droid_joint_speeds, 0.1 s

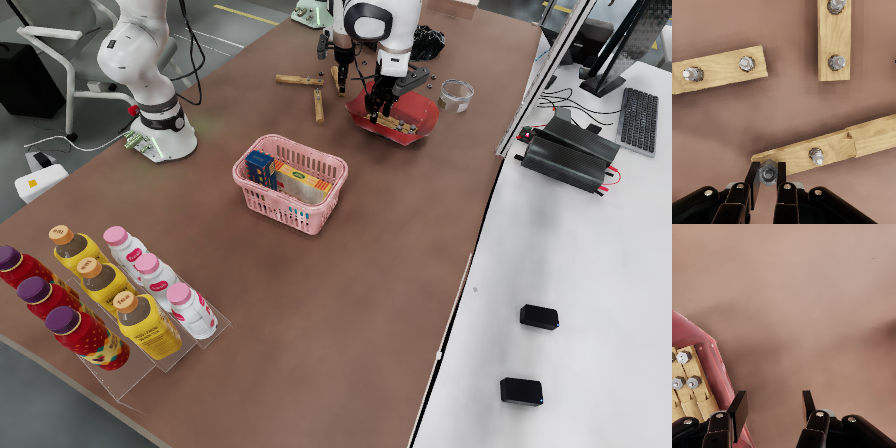R joints 22 25 2 -98 -1 123 47, 599 -248 180, -1 0 -100, -37 -93 1, 50. L joints -58 31 2 -112 0 142 103, 351 26 40, 0 3 -100, -34 94 3, 19. Camera 847 -1137 852, -22 55 -80, 89 45 6

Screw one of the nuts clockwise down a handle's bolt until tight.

[0.00, 0.00, 0.00, 0.00, 0.00, 0.00, 0.00, 0.44, 0.44, 0.01, -0.43, -0.03, 0.37, -0.01, 1.72, 1.00]
